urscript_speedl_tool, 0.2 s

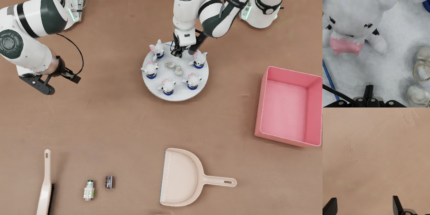R -387 828 440, 0 97 26, -84 -14 52, 77. L 64 962 604, -2 100 -5, -57 -6 -82, 1. Camera 1047, -2 94 34, 100 2 0

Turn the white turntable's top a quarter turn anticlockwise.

speedl(in_tool([0.000, 0.000, 0.000, 0.00, 0.00, 0.00]), a=5) # right
rq_move(31) # right
speedl(in_tool([-0.047, 0.023, 0.006, 0.01, 0.00, -0.40]), a=5) # left
rq_move(255) # left
